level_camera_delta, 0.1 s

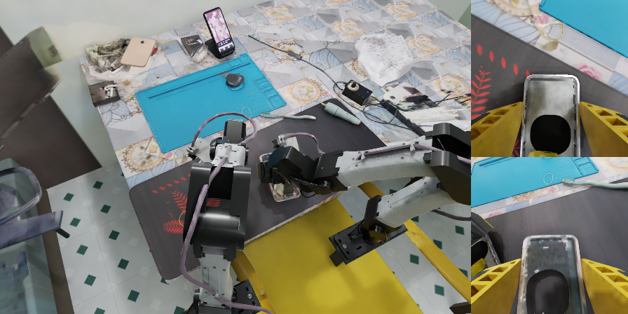R 130 771 449, -28 71 65, 95 12 28, 78. L -68 800 443, -40 87 30, 54 -4 84, 75. Camera 826, 1 85 52, 100 -1 0

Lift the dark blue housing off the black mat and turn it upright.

R500500500500500500488 L497473503507499501487
